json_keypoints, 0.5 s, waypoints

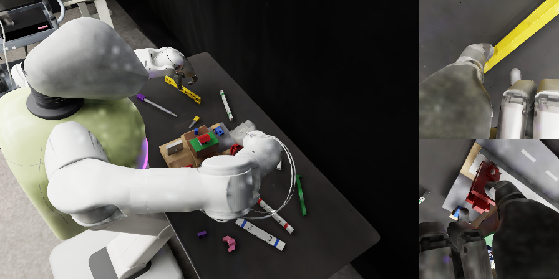R 499 -86 119, 27 24 -93, -18 -94 -29, 37, tips -44 -69 201, -40 -114 200, -20 -74 103, 1 -77 96, 20 -84 87. L 498 365 56, -8 24 -97, 95 31 0, 38, tips -48 69 201, -45 116 201, -20 74 102, 0 76 96, 18 82 86. Camera 68 -598 1023, 30 52 -80, 86 -50 0
{"right": {"points": [466.0, -114.3, 231.0, 504.0, -59.3, 127.4, 493.8, -112.5, 110.9], "thumb": [-44.0, -69.3, 201.3], "index": [-39.9, -113.8, 199.7], "middle": [-19.7, -74.3, 102.9], "ring": [0.9, -77.1, 96.3], "little": [20.2, -84.0, 86.6]}, "left": {"points": [507.4, 335.6, 171.9, 525.4, 374.0, 55.9, 469.9, 355.7, 56.0], "thumb": [-47.8, 69.1, 200.8], "index": [-45.0, 116.4, 200.8], "middle": [-19.6, 73.8, 101.7], "ring": [0.2, 75.8, 96.3], "little": [17.6, 81.9, 86.2]}}

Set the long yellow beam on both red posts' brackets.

{"right": {"points": [465.8, -114.5, 230.8, 504.2, -58.1, 127.7, 493.5, -114.0, 110.3], "thumb": [-43.8, -69.7, 201.2], "index": [-39.7, -113.2, 199.5]}, "left": {"points": [506.8, 338.9, 155.8, 520.7, 375.9, 39.9, 474.5, 361.1, 39.8], "thumb": [-45.5, 73.9, 199.2], "index": [-43.5, 112.6, 199.6]}}
